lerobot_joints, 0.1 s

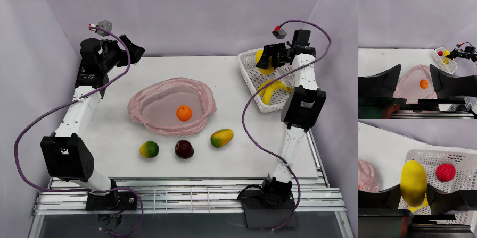R joints -15 137 130 -42 -38 -18, 584 -363 155, 66 46 -60, 41 -88 -23, 64. L joints -3 90 81 -1 22 -22, 483 202 346, 89 -42 -15, -33 -84 43, 84. Camera -181 10 958, 51 3 -86, -1 -100 -3
{"right_j1.pos": -15.4, "right_j2.pos": 137.0, "right_j3.pos": 129.9, "right_j4.pos": -42.0, "right_j5.pos": -38.1, "right_j6.pos": -18.2, "right_grip.pos": 76, "left_j1.pos": -3.2, "left_j2.pos": 89.5, "left_j3.pos": 81.4, "left_j4.pos": -1.4, "left_j5.pos": 21.7, "left_j6.pos": -22.2, "left_grip.pos": 100}

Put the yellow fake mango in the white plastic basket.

{"right_j1.pos": -16.1, "right_j2.pos": 138.2, "right_j3.pos": 131.1, "right_j4.pos": -41.9, "right_j5.pos": -39.8, "right_j6.pos": -17.5, "right_grip.pos": 54, "left_j1.pos": -3.2, "left_j2.pos": 89.5, "left_j3.pos": 81.4, "left_j4.pos": -1.4, "left_j5.pos": 21.7, "left_j6.pos": -22.2, "left_grip.pos": 100}
